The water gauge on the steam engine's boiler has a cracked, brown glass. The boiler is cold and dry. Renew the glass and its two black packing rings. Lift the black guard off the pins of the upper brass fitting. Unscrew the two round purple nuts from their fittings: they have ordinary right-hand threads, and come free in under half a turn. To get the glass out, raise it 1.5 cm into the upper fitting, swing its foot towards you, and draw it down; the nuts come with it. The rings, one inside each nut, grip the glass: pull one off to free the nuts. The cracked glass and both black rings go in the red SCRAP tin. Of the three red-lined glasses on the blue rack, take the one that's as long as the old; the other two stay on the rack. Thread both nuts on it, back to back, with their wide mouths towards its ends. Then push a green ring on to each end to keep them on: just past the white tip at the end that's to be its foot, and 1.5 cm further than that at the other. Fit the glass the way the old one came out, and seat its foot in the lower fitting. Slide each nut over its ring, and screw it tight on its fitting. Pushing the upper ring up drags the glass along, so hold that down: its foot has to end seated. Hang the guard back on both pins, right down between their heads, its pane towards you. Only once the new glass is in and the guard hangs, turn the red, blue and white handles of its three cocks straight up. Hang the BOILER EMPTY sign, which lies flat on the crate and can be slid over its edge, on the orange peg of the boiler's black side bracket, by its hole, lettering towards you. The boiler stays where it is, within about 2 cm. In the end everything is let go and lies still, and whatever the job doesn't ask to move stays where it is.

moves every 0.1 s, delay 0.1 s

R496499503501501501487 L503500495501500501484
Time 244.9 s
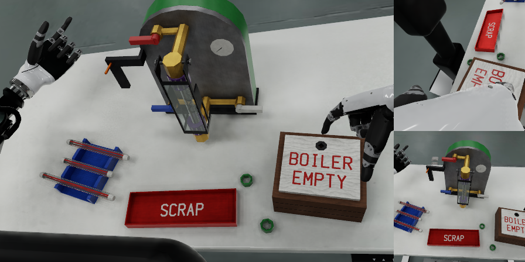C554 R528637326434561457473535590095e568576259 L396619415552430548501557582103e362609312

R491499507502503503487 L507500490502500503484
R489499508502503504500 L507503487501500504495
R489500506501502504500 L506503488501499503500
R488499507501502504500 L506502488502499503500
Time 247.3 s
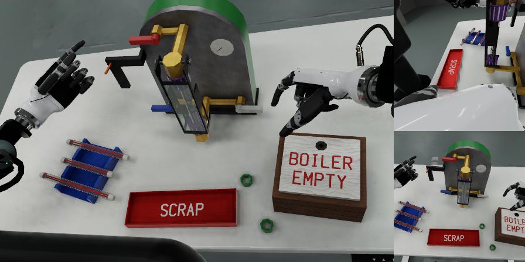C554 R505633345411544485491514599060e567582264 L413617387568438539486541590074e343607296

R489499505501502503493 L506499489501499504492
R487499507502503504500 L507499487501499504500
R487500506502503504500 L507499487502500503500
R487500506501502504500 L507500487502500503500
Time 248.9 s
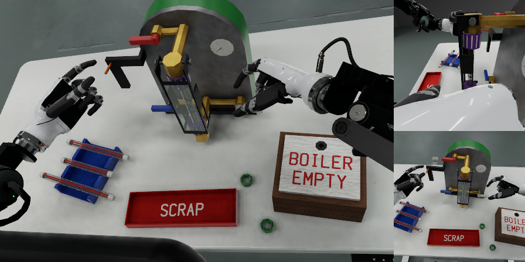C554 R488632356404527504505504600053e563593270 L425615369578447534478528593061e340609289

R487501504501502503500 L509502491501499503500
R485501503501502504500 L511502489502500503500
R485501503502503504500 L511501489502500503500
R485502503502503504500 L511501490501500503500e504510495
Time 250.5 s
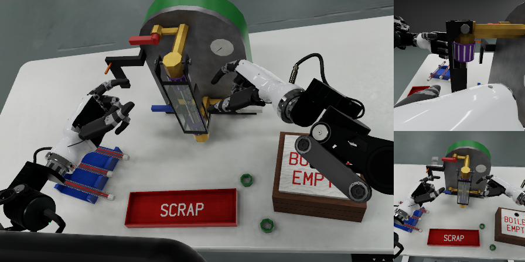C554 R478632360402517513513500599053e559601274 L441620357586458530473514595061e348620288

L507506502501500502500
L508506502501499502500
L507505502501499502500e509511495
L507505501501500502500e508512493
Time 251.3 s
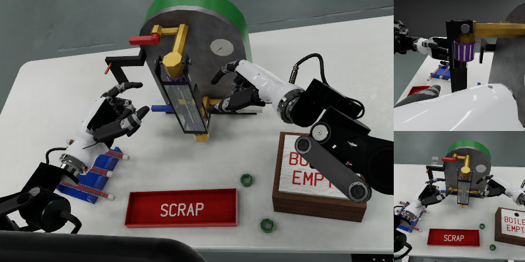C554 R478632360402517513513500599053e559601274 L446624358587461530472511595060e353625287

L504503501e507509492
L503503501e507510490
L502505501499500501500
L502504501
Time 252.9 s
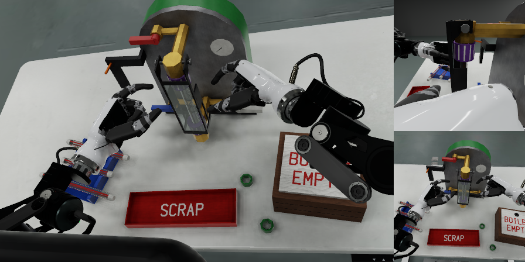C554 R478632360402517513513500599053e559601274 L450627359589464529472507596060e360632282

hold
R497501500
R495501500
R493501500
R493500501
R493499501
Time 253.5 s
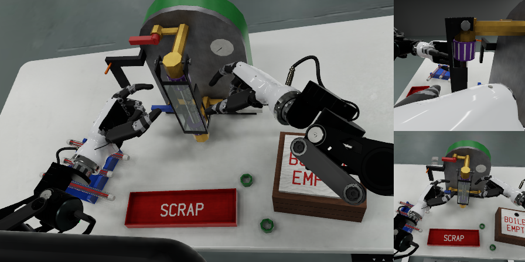C554 R476633360402517513513500599053e558602275 L450628359589464529471507596060e360632282

R494499501
R496499500
R496499500
R496499501
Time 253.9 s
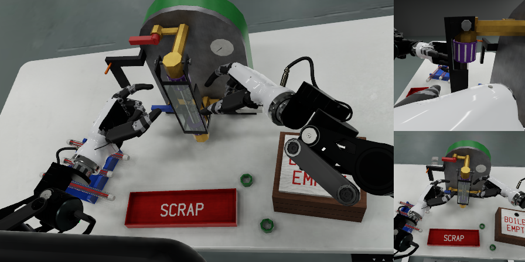C554 R474633361402517513513500599053e557603276 L450628359589464529471508596060e360632282

R495499501
R495499501
R495499500
R496499500
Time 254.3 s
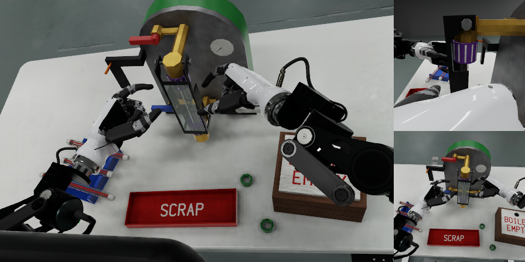C554 R473634361402517513513500599053e556603276 L450628359589464529471508596060e360632282

R495499500
R495499501
R495499501
R496499501
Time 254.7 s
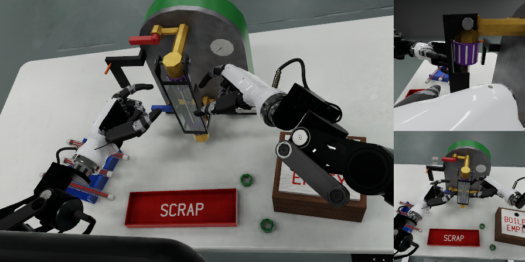C554 R471634361402517513513500599053e556604277 L450628359589464529471508596060e360632282

R497499500
R498498500
hold
R499498500501500500462
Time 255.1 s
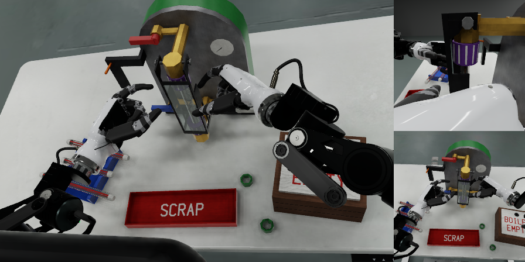C554 R470634361402517513513500599053e555604278 L450628359589464529471508596060e360632282

R499498500501500500462
R499499500500500500488
R499499500500500500488
R500499500500500500488
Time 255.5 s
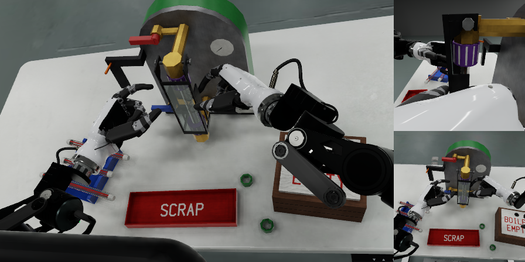C554 R470634361402517513513500599029e555604278 L450628359589464529471508596060e360632282

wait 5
R500495500
R500490500
R500487500
R501487500
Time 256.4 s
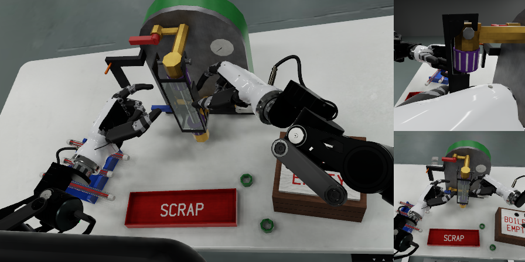C554 R470630361402517513513500599029e556603278 L450628359589464529471508596060e360632281

R501492494 Le505505492
R500498489 Le506506491
R499502486
R500503491
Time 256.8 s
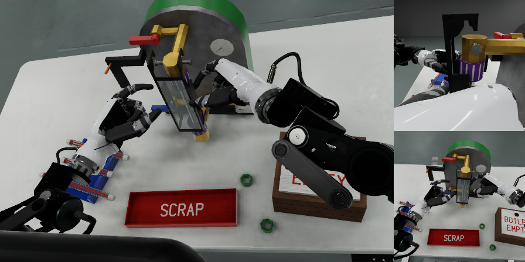C554 R469628357402517513513500599029e557602276 L450628359588464529471508596060e361633280

R500502491
R500502489
R499502485 Le506505492
R500502485 Le506505491
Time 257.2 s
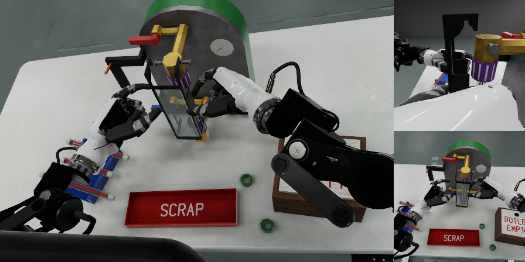C554 R469628353402517514514500599029e558601274 L450627359589464529472507596060e361633279

R499503484
R497503485
R504500490
R510497493500502500490
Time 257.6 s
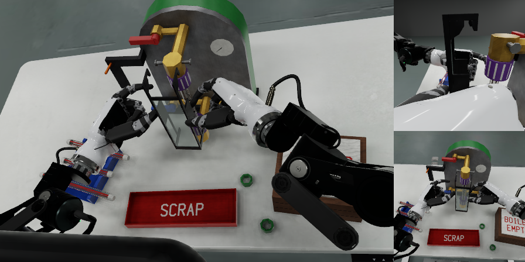C554 R468628348402517513513500599029e560601271 L450627359589464529471507596060e362634278

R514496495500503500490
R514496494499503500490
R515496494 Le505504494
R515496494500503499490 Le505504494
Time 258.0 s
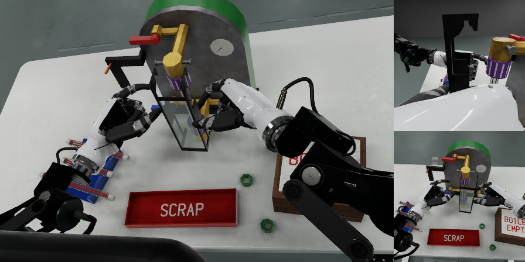C554 R473625345403516516516500599029e563598267 L450627359589464529472507596060e363635277

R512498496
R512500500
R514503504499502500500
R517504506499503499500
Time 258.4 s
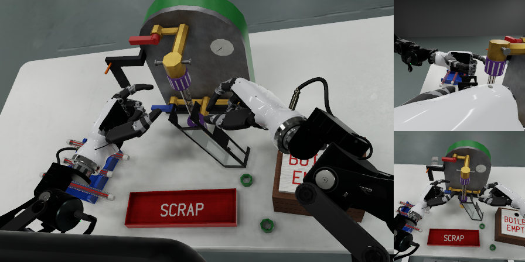C554 R478624345403517518518500598012e565595264 L450628359589464529471508596060e363635276

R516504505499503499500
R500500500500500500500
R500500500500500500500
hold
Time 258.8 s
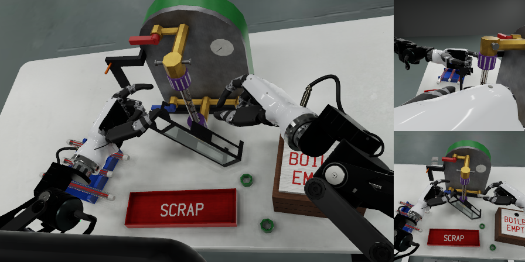C554 R480624345403517519520500598012e565594263 L450628359589464529471507596060e363635276

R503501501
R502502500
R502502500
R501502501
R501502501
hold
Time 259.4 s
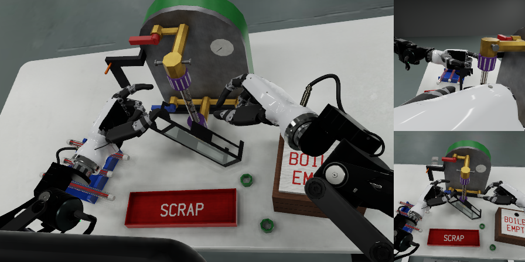C554 R481624346404517520520500598012e565594263 L450628359589464529471508596060e364635276

hold
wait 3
R499506501498500494511
R499511503497499488511
R496505504499498490506
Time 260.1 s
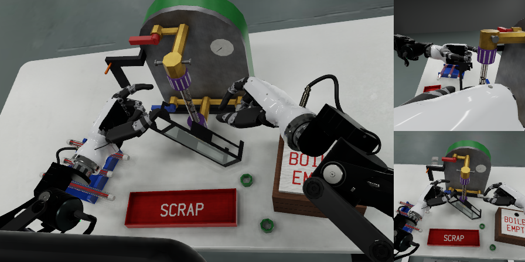C554 R481628346405526519520502598016e565594265 L450628359589464529471508596060e364635276

R496505505499499490514
R496509505498499487513
R494505505499499489508
R493504506499499490514e492488523
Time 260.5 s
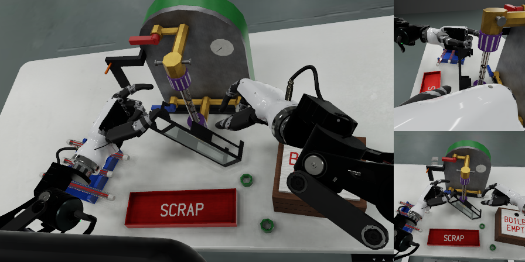C554 R480632348411542517520503598025e562591272 L450628359589464529471508596060e364635276

R493508506498499488514e490477529
R494499509501499490508
R492496510502498490510
R493500510500498487510
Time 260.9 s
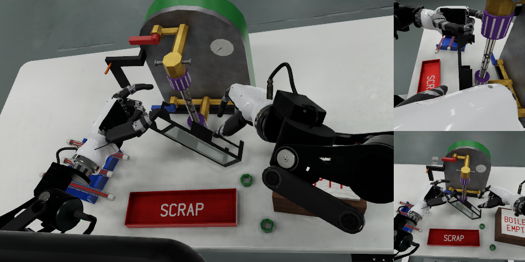C554 R479640347419557512520507598039e557581283 L450628359589464529471508596060e364635276

R491491514503498489506
R487490514503497490500
R488500509500497488500
R488499508501497489500e460465521
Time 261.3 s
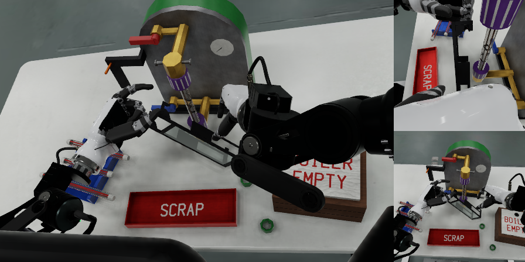C554 R478643350430571510520507598042e546565294 L450628359589464529471508596060e364635276

R486498506502497493500e466475515
R487500505501498495500
R490504503500499495500
R493506502500499495500
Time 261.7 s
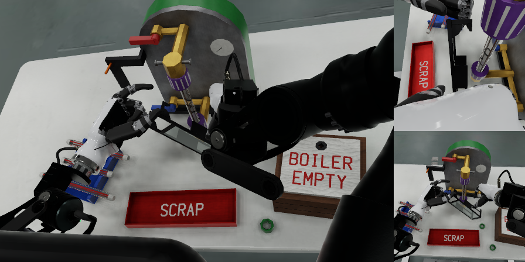C554 R474644352437577509519505598042e535558300 L450628359589464529471508596060e364635276

R493505502500499496500
R493503502
R494503502e482491503
R495504501e482489503
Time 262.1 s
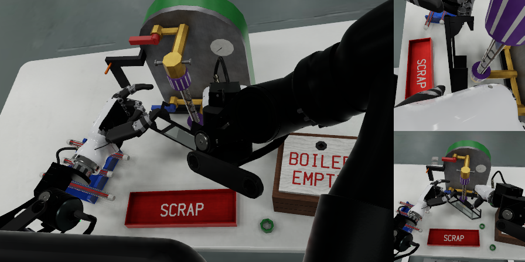C554 R473647352439579508520506598042e529556302 L450628359589464529471508596060e364635276

R492499502
R494500501
R497502501
R497503501e485492501
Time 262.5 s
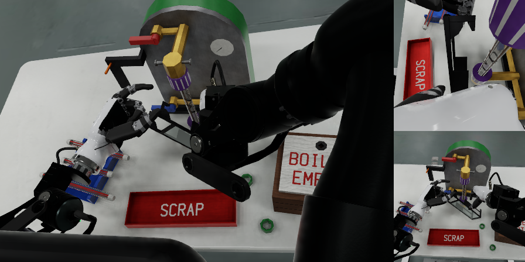C554 R471647352439579508519505598042e524554303 L450628359589464529471508596060e364635276

R497503501e482490501
R493498503
R496500502
R497501501
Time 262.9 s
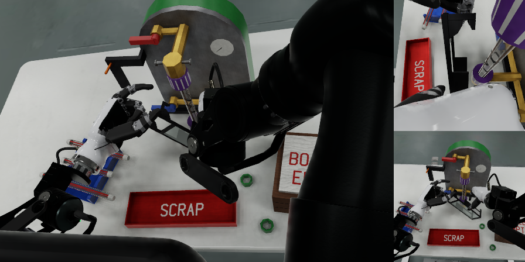C554 R470649353439579508519505598042e520552304 L450628359589464529471508596060e364635276

R497502500e489496500
R497503500e487495500
R495500501
R496501501
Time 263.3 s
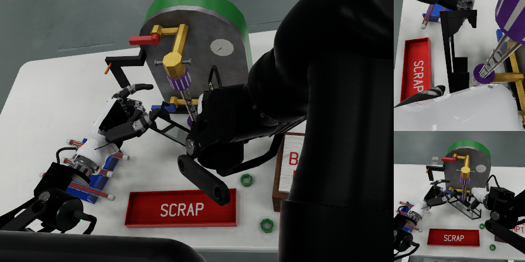C554 R469650353439579508519505598042e517552304 L450628359589464529471508596060e364635276

R497502501
R498501501
hold
hold
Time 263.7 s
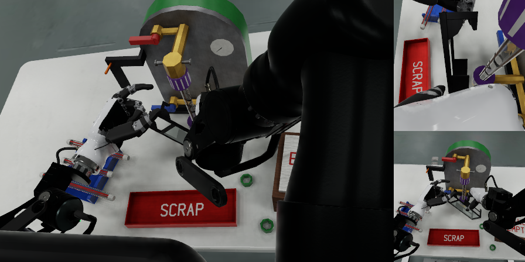C554 R468651353439579508519504598042e516552305 L450628359589464529471508596060e364635276

R499500500500500500464
R499500500500500500464
R499500500500500500487
R500500500500500500487
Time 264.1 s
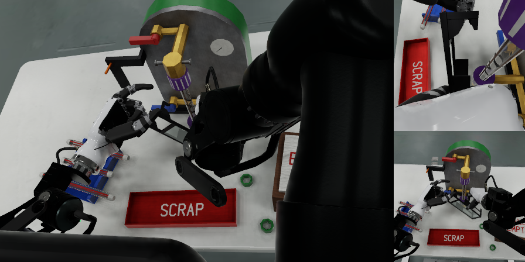C554 R468651353439579508519505598027e517552305 L450628359589464529471508596060e364635276

R500500500500500500487
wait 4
R504497497501500503490
R509494495501500505490
R513494495501501505490
R514493496502501508490
R514494495503501511490
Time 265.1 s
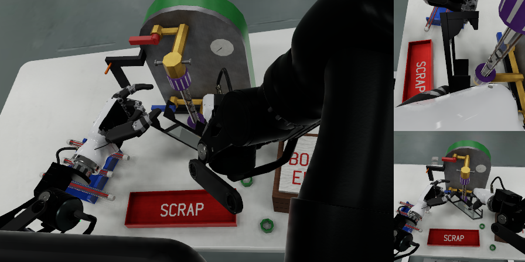C554 R471648351433573509517504598027e524553303 L450628359589464529471508596060e364635276

R515495496502503512490
R515495496502502512490
R516494497503502512490
R518496497502503512490e545524481
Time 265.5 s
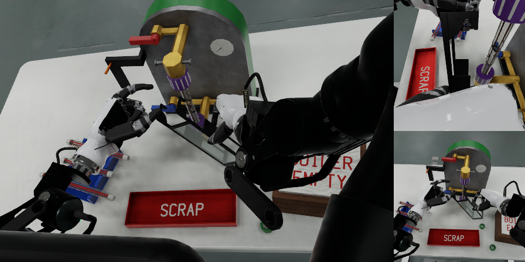C554 R475645349421560513517502599027e537557298 L450627359589464529471508596060e364635276

R519498497501504512490
R517498497501503511490
R514497498502502509490
R512497499502502508490e525519480
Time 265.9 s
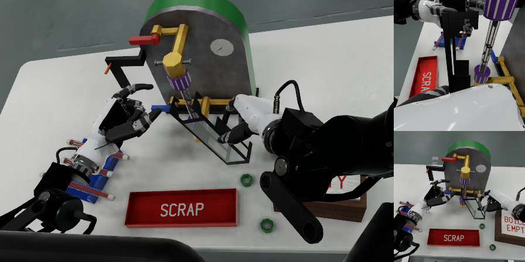C554 R480644348413547516519502598027e550565291 L450627359589464529471508596060e364635276

R511497500502502507490e524521479
R516503498500503506490
R512502498500502506490
R509499499501501506490
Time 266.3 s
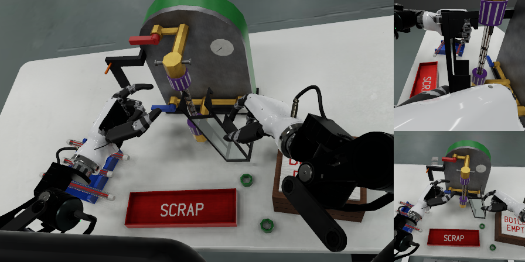C554 R483642348409537518520501598027e557571285 L450627359589464529471508596060e364635276

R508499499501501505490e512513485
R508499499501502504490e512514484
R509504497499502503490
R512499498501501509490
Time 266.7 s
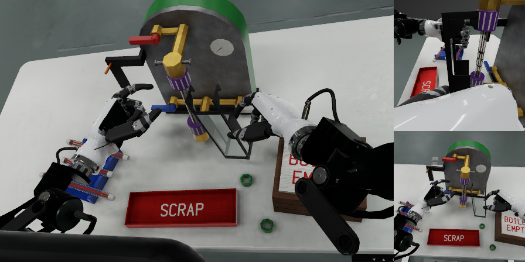C554 R485641347407531520521501598027e561575279 L450627359589464529471508596060e364635276

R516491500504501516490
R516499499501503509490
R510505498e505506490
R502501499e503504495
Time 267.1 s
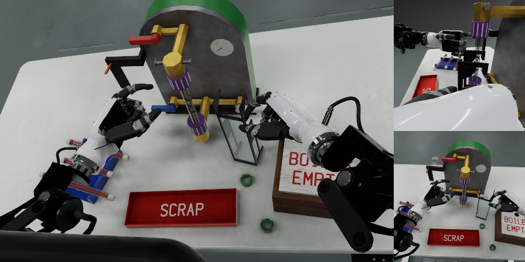C554 R489638348404517522522500598007e563578275 L450627359589464529471508596060e364635276

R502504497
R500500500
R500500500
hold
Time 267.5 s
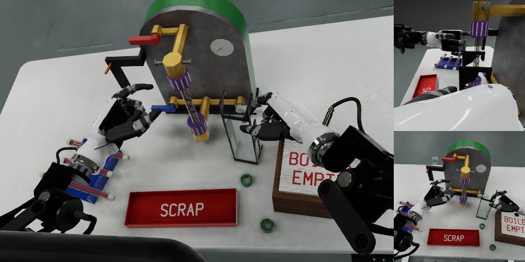C554 R489639347404518522522501597007e563579274 L450627359589464529471508596060e364636276

hold
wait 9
R500502501500500500519 L506498501501497499500
R501504502500500500519 L511495503501494498500
R500505502500500500510 L515493502501495497500
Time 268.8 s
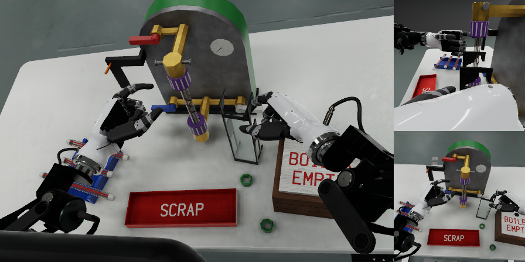C554 R490639348404518522523500597019e564579274 L451627360587463533467507594060e367637276

R505503500500500500518 L514493502501495498500
R511501499500500501518e505504488 L514493502501494498500
R516500499500500500510e507503485 L515493502501494497500e527508496
R518502496499501499514 L512494502501497498500e522506495
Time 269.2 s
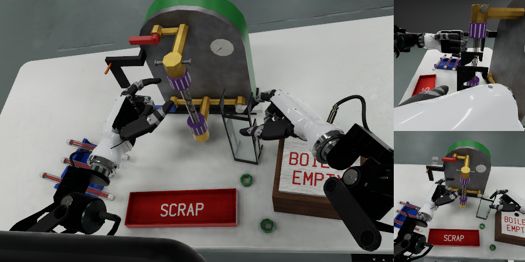C554 R492639347404517521521500598034e565579272 L457625361583460539460506591060e374639276

R516497497499501500514 L507497502
R514494498500501500508 L505497503
R514493498 L505497503
R509495499 L504496502
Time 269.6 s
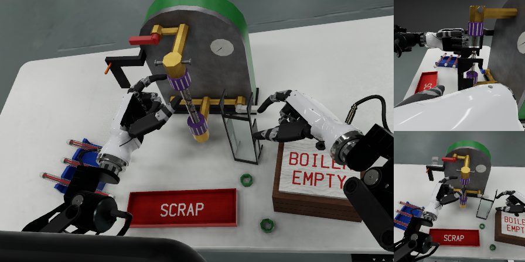C554 R498638346404517522522500597044e566577267 L459624362582460540459507591060e379640276

R509495500503495495506 L506496503
R510493500506489490506 L509495504
R514491502507488487507 L511493505
R513490502507488487506 L511493505
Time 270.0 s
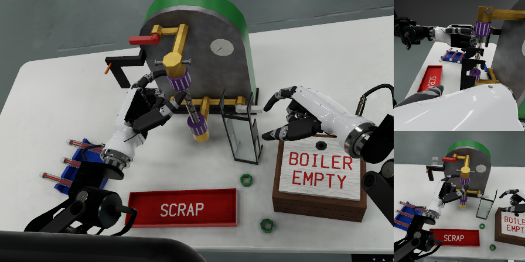C554 R501636345405528510509493599048e567574265 L462623363582460541459507591060e381640278

R511488503508489487507 L507495503
R510487504508489487506 L503497500
R506486504507488488508
R504485505507488488507
